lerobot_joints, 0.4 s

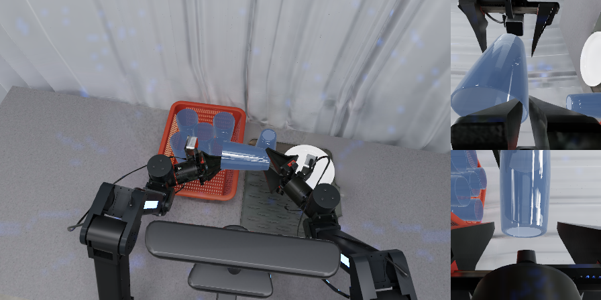R joints 12 97 38 60 -32 90, 418 -66 288, 71 70 -1, 1 0 100, 82. L joints -8 116 49 71 58 -94, 423 41 253, 41 -91 3, -2 -4 -100, 6. Camera 2 22 1048, 49 3 -87, 10 -100 2
{"right_j1.pos": 11.9, "right_j2.pos": 96.9, "right_j3.pos": 38.1, "right_j4.pos": 60.5, "right_j5.pos": -32.3, "right_j6.pos": 90.1, "right_grip.pos": 98, "left_j1.pos": -8.4, "left_j2.pos": 116.0, "left_j3.pos": 49.4, "left_j4.pos": 71.1, "left_j5.pos": 57.7, "left_j6.pos": -94.3, "left_grip.pos": 7}

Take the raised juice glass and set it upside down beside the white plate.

{"right_j1.pos": 14.2, "right_j2.pos": 97.5, "right_j3.pos": 39.5, "right_j4.pos": 59.8, "right_j5.pos": -29.6, "right_j6.pos": 90.1, "right_grip.pos": 100, "left_j1.pos": -8.3, "left_j2.pos": 115.8, "left_j3.pos": 49.8, "left_j4.pos": 71.7, "left_j5.pos": 57.1, "left_j6.pos": -94.1, "left_grip.pos": 0}
